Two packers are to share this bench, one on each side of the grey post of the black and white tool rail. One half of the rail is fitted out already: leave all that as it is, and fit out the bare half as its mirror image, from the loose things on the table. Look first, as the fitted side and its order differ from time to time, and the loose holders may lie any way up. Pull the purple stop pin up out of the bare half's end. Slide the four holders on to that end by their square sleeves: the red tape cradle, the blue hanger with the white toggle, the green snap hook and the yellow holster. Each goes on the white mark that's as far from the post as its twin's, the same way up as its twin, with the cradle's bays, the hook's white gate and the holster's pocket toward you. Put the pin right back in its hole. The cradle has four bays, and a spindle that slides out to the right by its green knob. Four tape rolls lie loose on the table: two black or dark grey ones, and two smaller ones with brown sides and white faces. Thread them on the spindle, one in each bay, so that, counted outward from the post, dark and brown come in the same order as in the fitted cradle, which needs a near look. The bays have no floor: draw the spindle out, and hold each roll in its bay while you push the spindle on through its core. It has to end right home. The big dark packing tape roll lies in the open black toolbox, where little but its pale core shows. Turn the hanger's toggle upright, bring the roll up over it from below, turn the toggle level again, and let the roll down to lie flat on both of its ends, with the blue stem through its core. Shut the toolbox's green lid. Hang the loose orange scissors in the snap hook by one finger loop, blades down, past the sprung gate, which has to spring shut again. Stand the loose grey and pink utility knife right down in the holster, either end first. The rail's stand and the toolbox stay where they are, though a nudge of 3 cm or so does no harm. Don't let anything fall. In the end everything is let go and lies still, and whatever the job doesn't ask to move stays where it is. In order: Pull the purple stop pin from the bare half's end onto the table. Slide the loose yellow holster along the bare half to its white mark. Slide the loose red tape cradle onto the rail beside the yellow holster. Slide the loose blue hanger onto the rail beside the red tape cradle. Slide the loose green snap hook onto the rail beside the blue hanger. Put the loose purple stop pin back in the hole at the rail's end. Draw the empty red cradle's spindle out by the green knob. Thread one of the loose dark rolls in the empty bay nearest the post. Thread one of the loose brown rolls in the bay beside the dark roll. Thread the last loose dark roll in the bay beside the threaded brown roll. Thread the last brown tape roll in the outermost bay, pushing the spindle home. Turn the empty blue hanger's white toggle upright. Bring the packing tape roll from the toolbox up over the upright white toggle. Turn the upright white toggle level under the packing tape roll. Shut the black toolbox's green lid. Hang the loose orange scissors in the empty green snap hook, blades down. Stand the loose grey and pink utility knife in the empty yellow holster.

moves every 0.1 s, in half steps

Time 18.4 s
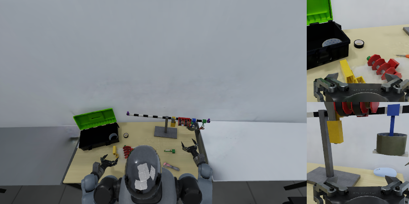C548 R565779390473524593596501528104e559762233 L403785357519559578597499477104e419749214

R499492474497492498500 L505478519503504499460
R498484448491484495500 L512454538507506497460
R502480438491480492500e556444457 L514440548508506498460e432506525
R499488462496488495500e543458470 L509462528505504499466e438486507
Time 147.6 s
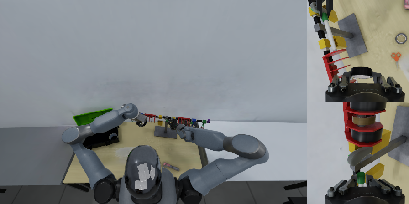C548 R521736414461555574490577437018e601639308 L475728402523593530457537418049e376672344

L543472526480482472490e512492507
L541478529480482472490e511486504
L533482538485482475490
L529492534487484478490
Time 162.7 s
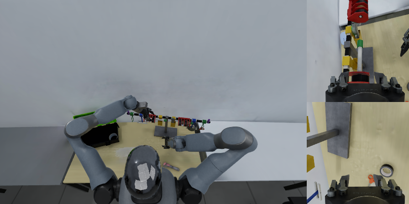C548 R508763375465583542497544410055e591635319 L493727413551584516488526404059e391644339

R495538469488502497500 L493496508
R490548462482500494500 L493496508
R486556452481500493500 L493496508
R495536474489502496500 L493496508
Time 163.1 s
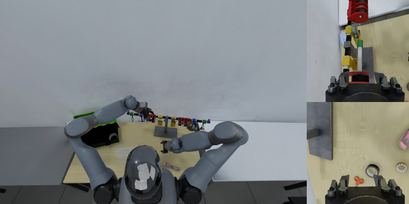C548 R505772367467588533498534406055e587637328 L493727413551584516488526404059e391644339

R494536471489500496500 L493496508
R490546462482500494500 L496498507
R487554455480500495500 L497498505
R495536474489500496500
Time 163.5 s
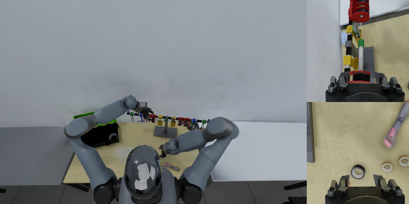C548 R502780359468592522499523403055e581640336 L493727413551584517488527404059e391644339

R495536474489500496500
R491546464484502495500
R490552459482502494500
R494536475487500495500 Le508492498
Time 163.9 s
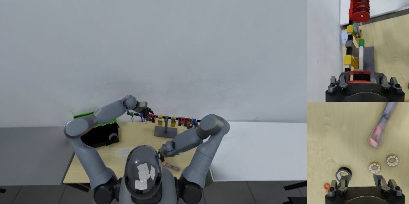C548 R499788351471595512500512401055e576646344 L492727414551584517488526404059e391643339

R497530482490500497500 Le508492498
R497530482490500497500e489528526
R496528479490500497500
R498524487493502496500
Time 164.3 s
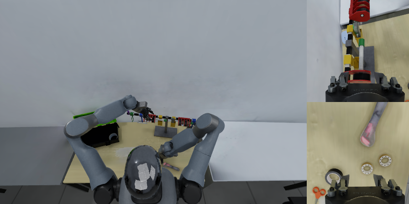C548 R497794346472596505500506400055e574650349 L492727414551584517488527404059e392642338

R502520489495502497500
R502516492495500497500
R501514494
R502512497
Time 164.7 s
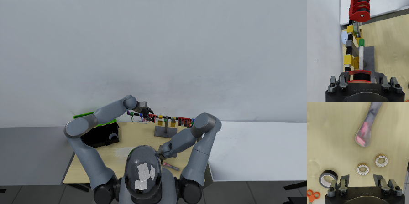C548 R496796344472596503500503400055e571652351 L492727414551584517488527404059e392642338

R502512497497502498500
R501512494
R502512497497500498500
R503508499
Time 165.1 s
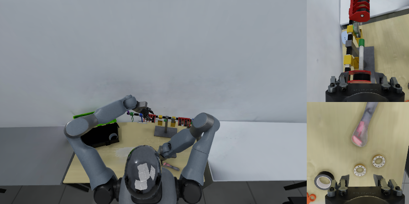C548 R495798342473596500500500400055e570654353 L492727414551584517488527404059e392642338

R504504505
R505502503
R505504503
R505504503
R505502503
R505502503
R505502503
R505504503
R505504503
R505502503
R505502503
R505502503
R498528503
R491552504
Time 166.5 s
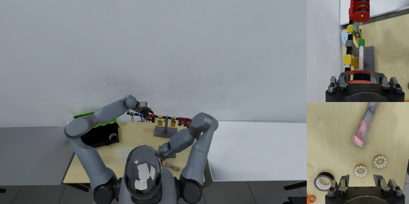C548 R494801343473596500500500400055e569656355 L492727414551584517488527404059e392642338

R490548501
R495534501
R495528501
R495528501
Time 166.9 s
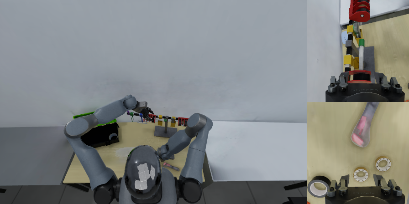C548 R493808342473596500500500400055e565663359 L492727414551584517488527404059e392642338

R499518502501502498460e504526509
R501508503501502498460e508516502
R501502503500500500460
R502500504500500500465
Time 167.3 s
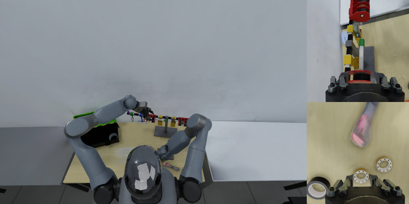C548 R492810342473596500500500400035e566666360 L492727414551584517488527404059e392642338

R503502502500500500465
R503502502501500498465
R503480502
R502456501
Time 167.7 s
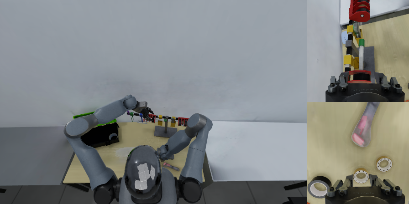C548 R493807343474597501500501400035e566664359 L492727414551584517488527404059e392642338

R500444500
R501446498
R503468499
R503490499
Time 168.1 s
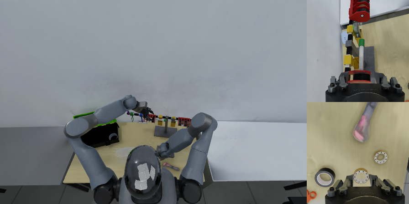C548 R492798343474596501500501400035e569656355 L492727414551584517488527404059e392642338

hold
hold
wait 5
R499492509496508507490 L491506472504504505500
R500484516492516514490 L483512443509508508500
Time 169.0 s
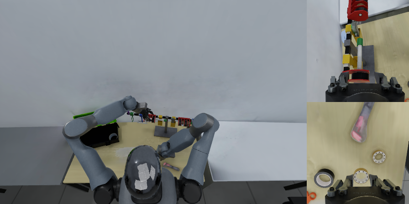C548 R493798342472596499498499400035e571656354 L491727412550585518487528405059e391642337

R500480528492518516490 L481516426509510508500
R500476531491518518490 L499530427503508518500
R500474535490520520490 L518538431499506530500
R500482531494516515490 L521528450500506523500
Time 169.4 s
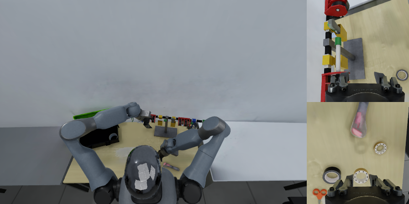C548 R493792348458591496484489402035e585657346 L491733398538590519478529407059e394636333

R502480532492518516490 L513524454496504523500
R499472532489524522490 L509532450490500532500e593450500
R503470541488528523490 L511518467495502520500e575456491
R501470540488526523490 L498502496500500507500
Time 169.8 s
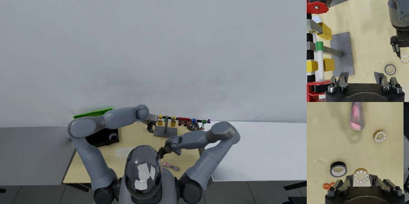C548 R492787353444583497471477407035e596660338 L493737390524596515473522406059e406628333

R503470541488526523490 L493500503
R504468540488526523490
R504470540487526522490 Le516486489
R503470541487526522490 Le519482488
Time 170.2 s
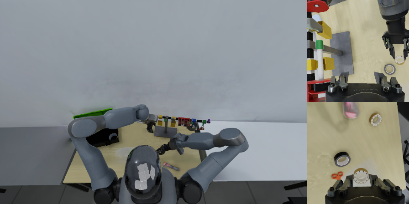C548 R493780360430572500460461417035e605665330 L493737390524596515473521406059e408627331

R503472541488526523490 L498500503
R505472538488526523490
R506472536487526522490
R504470537488524523490
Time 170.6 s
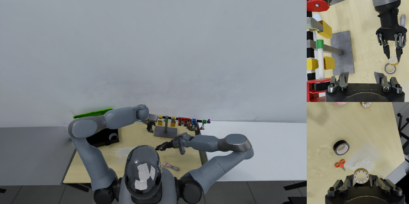C548 R493773367420559508453446430035e611670323 L493737390524596515473521406059e409626331

R503470539488524523490 Le509492493
R505472538487526522490 Le510490492
R505472538488526523490
R505470535488526523490
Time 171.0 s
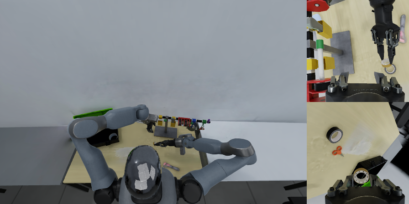C548 R494766375413545519453431445035e615675318 L493737390524596515473521406059e410625330

R505470535487526522490
R503470534487524522490
R503470534488524523490
R505470535488526523490
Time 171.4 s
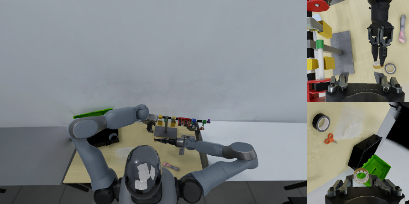C548 R494760382411532531457418461035e617679315 L493737390524596515473521406059e410625330

R504472533486524524490
R500470531486524524490
R500484519493514512490
R500486512496510511490
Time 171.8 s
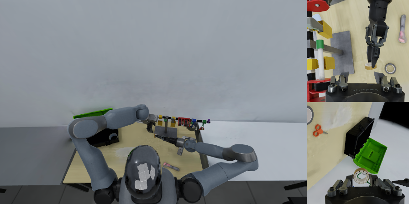C548 R495755387412523542464410474035e618682313 L493737390524596515473521406059e410625330

R502482520494516515490
R500484519492516514490
R499490509496508507490
R500492507497506505490
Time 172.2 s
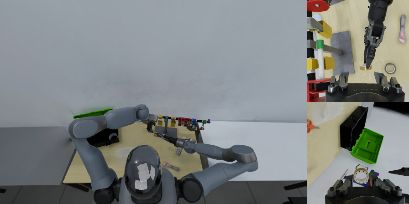C548 R495752390414518548469407480035e619683313 L493737390524596515473521406059e410625330

R500490512496508507490
R499490509496506507490
R499490509496506507490
R501490510498508508490
